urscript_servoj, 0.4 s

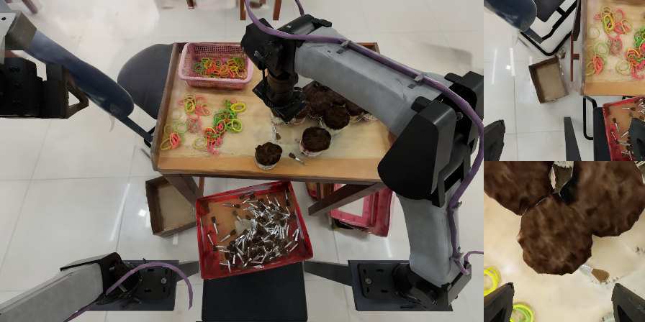R joints 37 136 124 -71 13 85, 415 -43 88, 23 -11 -97, -74 -66 -10, 69. L joints 12 74 91 -80 6 10, 272 348 298, 45 -1 -89, 0 -100 2, 90. Camera 56 52 578, 38 0 -92, 0 -100 0
servoj([0.6460, 2.3794, 2.1644, -1.2351, 0.2221, 1.4838]) # right
rq_move(57) # right
servoj([0.2104, 1.2993, 1.5808, -1.3948, 0.1126, 0.1820]) # left
rq_move(0) # left

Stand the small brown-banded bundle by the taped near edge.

servoj([0.6289, 2.4757, 2.3381, -1.3457, 0.2425, 1.6587]) # right
